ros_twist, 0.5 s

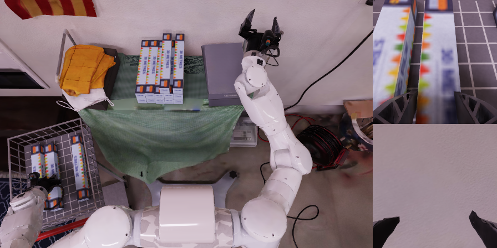R 690 -270 379, 95 -25 16, -20 -94 -29, 88. L 207 636 -102, 59 18 -79, 30 -96 1, 38. Camera 18 1 1024, 38 0 -93, 0 -100 0

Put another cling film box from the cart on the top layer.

right_twist: {linear: {x: 0.000, y: 0.000, z: 0.000}, angular: {x: 0.00, y: 0.00, z: 0.00}}
right_gripper: {position: 0.088}
left_twist: {linear: {x: 0.000, y: 0.001, z: 0.001}, angular: {x: 0.00, y: 0.00, z: -0.01}}
left_gripper: {position: 0.000}
